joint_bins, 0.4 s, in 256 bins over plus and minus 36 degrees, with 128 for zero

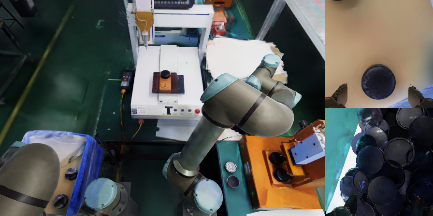R joints 48 -66 95 -128 -96 -54, 552 -569 108, 3 -16 -99, -20 97 -17, 79. L joints 162 -86 129 -133 -91 12, 6 645 58, 0 0 -100, -87 49 0, 87. Camera -107 -27 993, 54 0 -84, 2 -100 1

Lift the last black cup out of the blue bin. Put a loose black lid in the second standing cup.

127 136 131 118 128 127 228 128 139 133 111 128 102 231
